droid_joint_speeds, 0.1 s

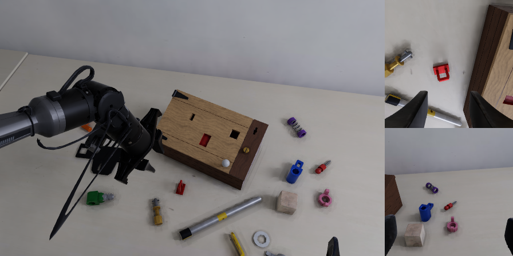R joints -4 0 -1 1 19 1, 179 -314 196, 97 -6 -22, -8 -100 -6, 100. L joints -28 101 -71 -14 52 -98, 320 88 136, 14 -28 -95, 96 -19 20, 40. Camera 9 -63 697, 59 12 -80, 20 -98 0

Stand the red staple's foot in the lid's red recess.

[0.00, 0.00, 0.00, 0.00, 0.00, 0.00, 0.00, -0.14, 0.55, -0.28, -0.09, -0.01, -0.36, 0.60]
